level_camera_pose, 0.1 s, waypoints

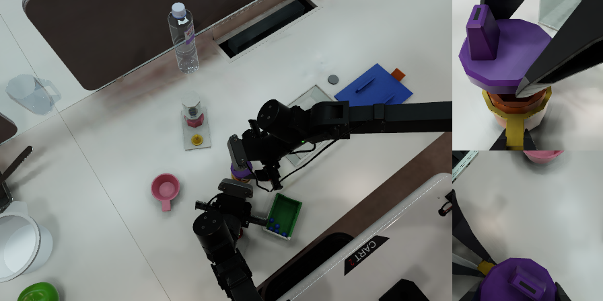R 42 688 228, -61 78 -18, -29 -1 96, 52. L 30 736 183, 23 48 85, 97 0 -26, 12. Camera 772, 0 93 37, 100 0 0
R510672307439578482471499596052 L508684296523548585597500474012

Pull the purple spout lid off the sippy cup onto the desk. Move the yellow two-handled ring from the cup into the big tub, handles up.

R511670306439577481470499595038 L507684295521550584597500475000
